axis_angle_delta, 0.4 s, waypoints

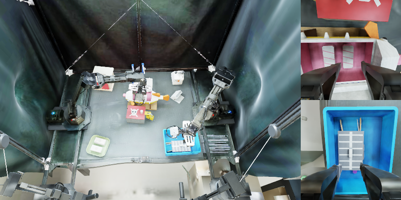R -240 -253 144, 0 17 -99, 100 2 0, 30. L 129 17 99, 2 12 -99, 8 99 12, 38. Camera -690 -14 1340, 53 -3 -85, -4 -100 1

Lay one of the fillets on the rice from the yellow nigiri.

right position: 0.0 0.0 0.0; gripper: 3.0
left position: -0.7 -0.1 -1.3; rotation: 0.40 0.74 -0.53 0.6; gripper: 3.7
